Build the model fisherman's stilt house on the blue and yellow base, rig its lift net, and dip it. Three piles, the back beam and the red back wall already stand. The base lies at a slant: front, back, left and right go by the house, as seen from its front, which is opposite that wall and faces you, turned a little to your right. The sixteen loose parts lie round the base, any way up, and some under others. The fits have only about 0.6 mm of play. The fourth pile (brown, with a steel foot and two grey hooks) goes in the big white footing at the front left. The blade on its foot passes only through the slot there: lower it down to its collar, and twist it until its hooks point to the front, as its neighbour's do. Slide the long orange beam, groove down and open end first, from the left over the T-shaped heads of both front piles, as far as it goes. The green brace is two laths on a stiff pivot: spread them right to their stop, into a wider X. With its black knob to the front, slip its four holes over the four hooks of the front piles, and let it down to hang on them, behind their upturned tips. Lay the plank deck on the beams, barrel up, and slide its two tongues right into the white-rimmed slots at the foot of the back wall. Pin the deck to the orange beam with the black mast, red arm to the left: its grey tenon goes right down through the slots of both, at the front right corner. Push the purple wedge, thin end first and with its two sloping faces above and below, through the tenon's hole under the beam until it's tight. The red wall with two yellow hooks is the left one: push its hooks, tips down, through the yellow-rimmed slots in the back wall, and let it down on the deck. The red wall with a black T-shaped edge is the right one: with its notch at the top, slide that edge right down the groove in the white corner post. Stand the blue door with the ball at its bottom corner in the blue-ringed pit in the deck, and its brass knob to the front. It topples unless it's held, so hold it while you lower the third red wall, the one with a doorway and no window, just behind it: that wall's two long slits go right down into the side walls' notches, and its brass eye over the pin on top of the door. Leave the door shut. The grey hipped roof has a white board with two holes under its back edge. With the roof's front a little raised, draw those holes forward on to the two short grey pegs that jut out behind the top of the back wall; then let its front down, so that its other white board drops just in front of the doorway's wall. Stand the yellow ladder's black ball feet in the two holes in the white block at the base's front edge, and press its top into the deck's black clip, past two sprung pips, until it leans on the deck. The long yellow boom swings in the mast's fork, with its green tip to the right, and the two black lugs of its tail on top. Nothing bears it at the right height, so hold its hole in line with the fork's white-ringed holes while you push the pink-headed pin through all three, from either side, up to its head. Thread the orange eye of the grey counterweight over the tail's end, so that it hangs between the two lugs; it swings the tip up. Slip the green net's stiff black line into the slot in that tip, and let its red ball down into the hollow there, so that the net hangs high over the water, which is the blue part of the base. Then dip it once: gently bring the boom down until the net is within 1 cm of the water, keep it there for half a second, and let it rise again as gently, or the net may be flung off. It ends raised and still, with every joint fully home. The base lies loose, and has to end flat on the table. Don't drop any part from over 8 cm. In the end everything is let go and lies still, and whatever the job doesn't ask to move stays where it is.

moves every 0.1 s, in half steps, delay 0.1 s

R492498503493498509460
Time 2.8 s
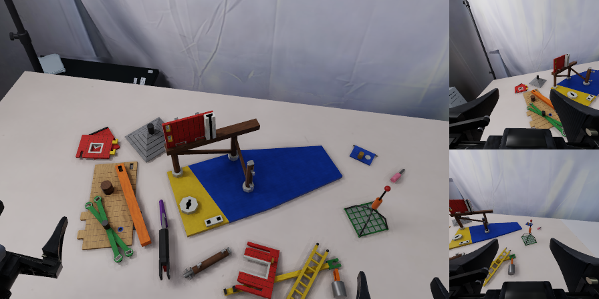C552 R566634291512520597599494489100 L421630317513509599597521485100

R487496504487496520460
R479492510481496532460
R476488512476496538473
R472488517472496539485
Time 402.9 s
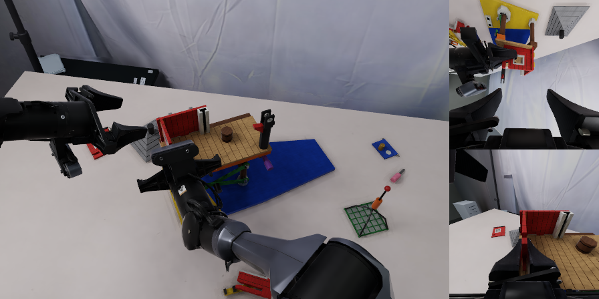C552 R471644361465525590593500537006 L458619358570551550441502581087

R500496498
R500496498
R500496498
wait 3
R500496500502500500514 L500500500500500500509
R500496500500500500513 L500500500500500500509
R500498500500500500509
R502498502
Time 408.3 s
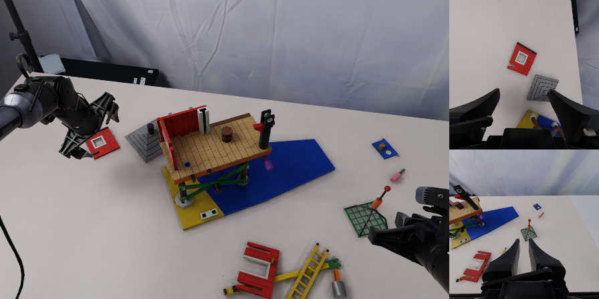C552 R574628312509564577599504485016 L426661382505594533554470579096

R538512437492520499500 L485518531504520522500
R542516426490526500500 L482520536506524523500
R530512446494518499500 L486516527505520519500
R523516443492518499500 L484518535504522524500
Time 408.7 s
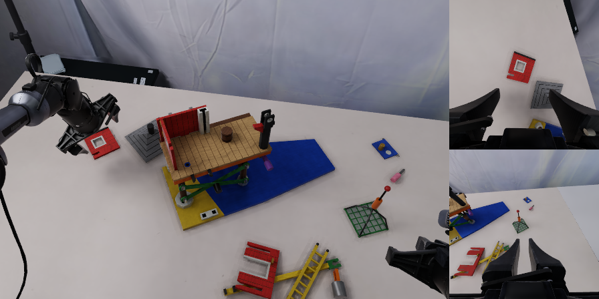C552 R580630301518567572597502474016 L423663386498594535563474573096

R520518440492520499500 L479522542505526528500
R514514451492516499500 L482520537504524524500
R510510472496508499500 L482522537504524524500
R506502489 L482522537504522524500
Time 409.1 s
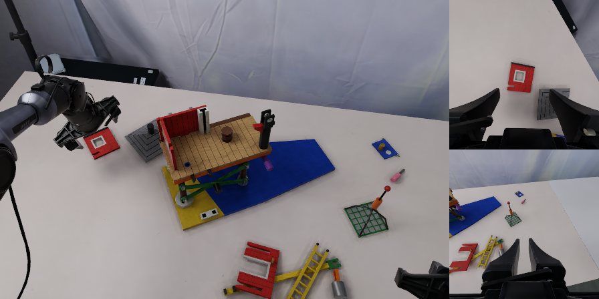C552 R583632293525570567594499466016 L420666391491593537574482565096

R504500497 L480522540504522524500
L488516528503516518500
L491516520498512511500
L494518515497508507500
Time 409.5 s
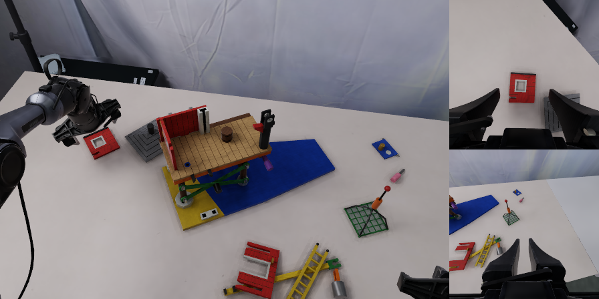C552 R584632292526570566594497466016 L417669395485591538580489558096

L494520513495506505500
L493522509493504505500
L491522508493504505500
L491522506492502503500
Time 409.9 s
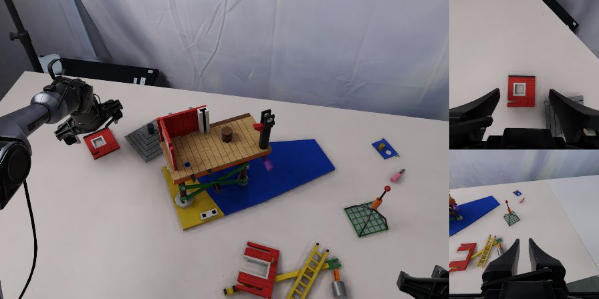C552 R584632292526570567594499465016 L417672397484591538582491556096

L489520506492502503500
L488516504494502503500
L490510502
L492508501
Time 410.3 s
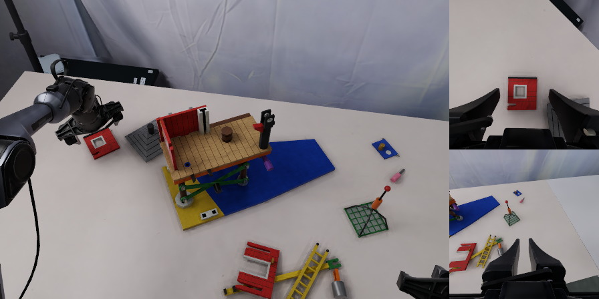C552 R584632292526570567594499465016 L416674398483592536583493556096

L494506501
L494506501
L496506501
L496506501
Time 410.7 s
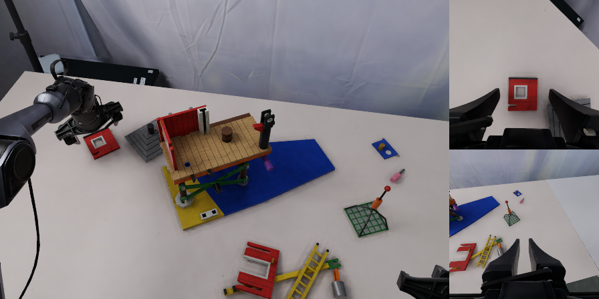C552 R584632292526570567594499465016 L415674398483592535583494556096

L498504500
hold
hold
hold
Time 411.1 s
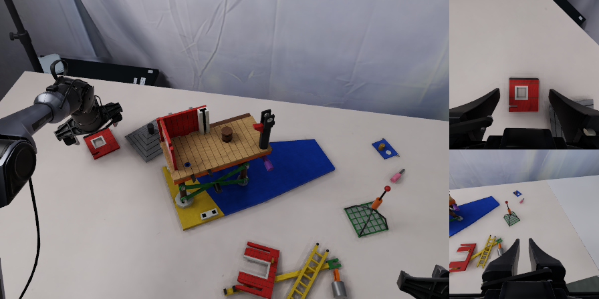C552 R584632292526569567594499465016 L415675398483592535583495555096

L499514504496500501500
L497524509492500501500
L495528509490500502500
L497522505492500501500
L496518503492500501500
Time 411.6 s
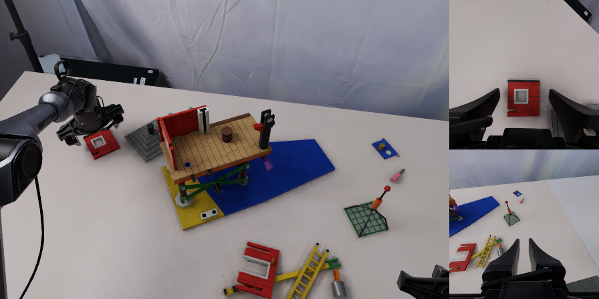C552 R584632292526569567594499465016 L414678399482593531583497555096

L496514503494500501500
L496516503494500501500
L496516503494500499500
L497518505494500499500
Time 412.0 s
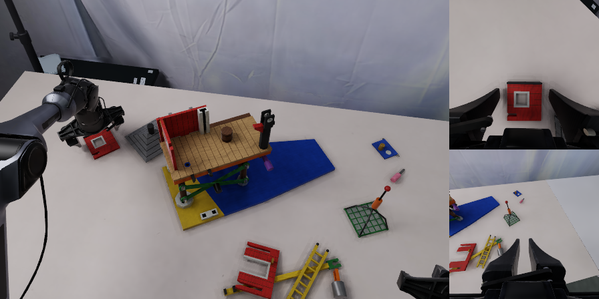C552 R584632292526569567594499465016 L414681400482594528583500555096

L498516502494500499500
L498510500
hold
hold
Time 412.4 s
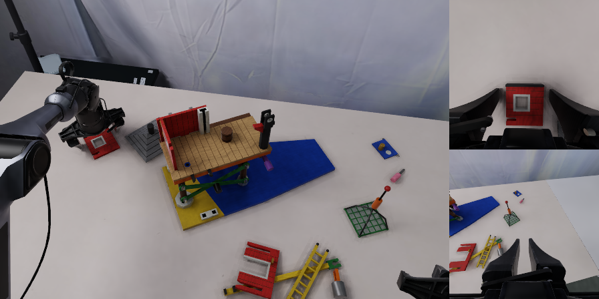C552 R584632292526569567594499465016 L413683400482595525583501555096

hold
hold
L500500500500500500460
L502500500500500500460
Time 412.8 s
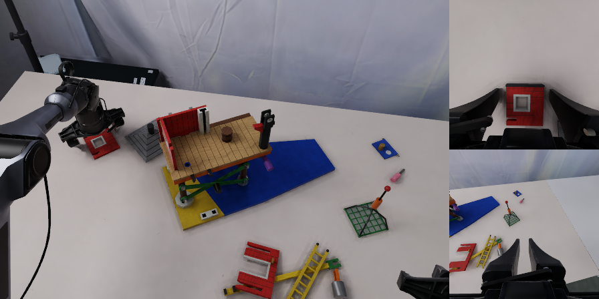C552 R584632292526569567594499465016 L413683400482595525583501555089

L500500500500500500460
L500500500500500500460
L502500500500500500460
L500500500500500500460
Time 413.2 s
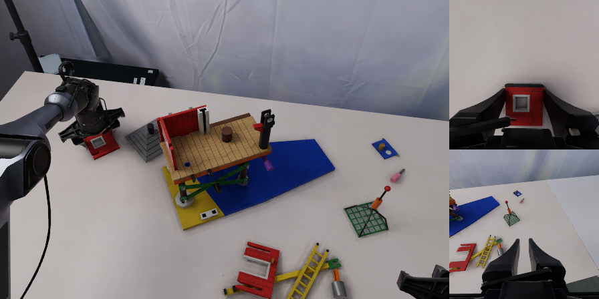C552 R584632292526569567594499465016 L413683400482595525583501555071

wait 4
R493494507499492494507 L506470501510500500490
R488488514498482488507 L511442502520502501490
R483484517497474480500 L518422487522498496490
R483480519494470477500 L520412474519496493490
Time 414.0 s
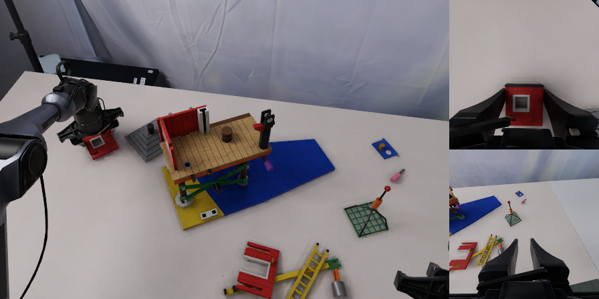C552 R582632293524569568595497470022 L413680399483594528583499556071

R487480516494474479500 L522424472515496493490
R488482516495476481500 L530436461509494490490
R487486516495476481500 L537442451506494487490
R487488516495474481500 L543442442504492485490
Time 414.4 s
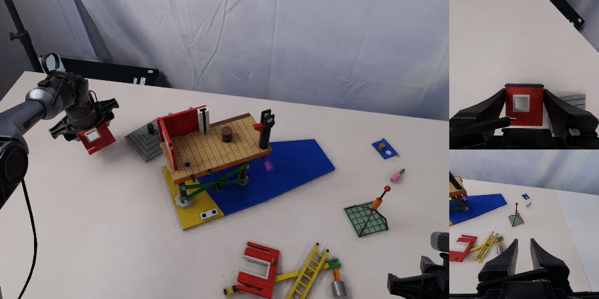C552 R579629295522568570598487482023 L415669395484593533582494557071

R490490512495480485500 L533454454504494487490
R490490512495480485500 L536458449502494488490
R486488514495478485500 L541460442500494486490
R485488517495476481500 L547456431499494484490
